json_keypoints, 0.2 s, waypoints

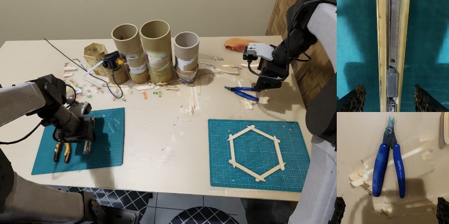R 478 -203 90, 6 25 -97, 98 -20 0, 89. L 224 349 24, -1 -2 -100, 22 -97 1, 50. Camera 44 2 572, 49 14 -86, 15 -99 -8
{"right": {"points": [471.2, -233.2, 206.3, 424.3, -192.4, 90.0, 531.2, -214.3, 90.5]}, "left": {"points": [225.6, 351.1, 143.6, 231.6, 315.3, 24.1, 216.1, 383.0, 23.2]}}

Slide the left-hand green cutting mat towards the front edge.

{"right": {"points": [471.0, -233.9, 207.0, 424.4, -192.7, 90.5, 532.5, -214.3, 91.8]}, "left": {"points": [226.4, 358.4, 168.1, 233.3, 324.3, 48.0, 217.0, 392.7, 48.2]}}
